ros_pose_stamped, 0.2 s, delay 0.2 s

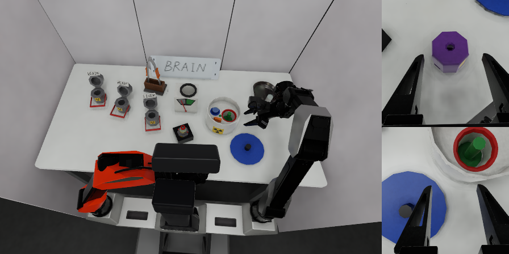R 342 -266 130, 11 63 -77, 99 -11 6, 47. L 178 -79 57, 69 -50 -52, -59 -81 0, 65. Camera -125 -22 899, 48 0 -88, 3 -100 2
right_pose: {position: {x: 0.3419, y: -0.2660, z: 0.1303}, orientation: {x: -0.696, y: -0.633, z: -0.270, w: 0.206}}
right_gripper: {position: 0.0474}
left_pose: {position: {x: 0.1775, y: -0.0788, z: 0.0575}, orientation: {x: 0.828, y: -0.271, z: 0.467, w: 0.151}}
left_gripper: {position: 0.0652}

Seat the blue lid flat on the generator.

right_pose: {position: {x: 0.2622, y: -0.3075, z: 0.0648}, orientation: {x: -0.644, y: -0.694, z: -0.219, w: 0.235}}
right_gripper: {position: 0.0480}
left_pose: {position: {x: 0.1772, y: -0.0790, z: 0.0575}, orientation: {x: 0.828, y: -0.271, z: 0.467, w: 0.151}}
left_gripper: {position: 0.0659}
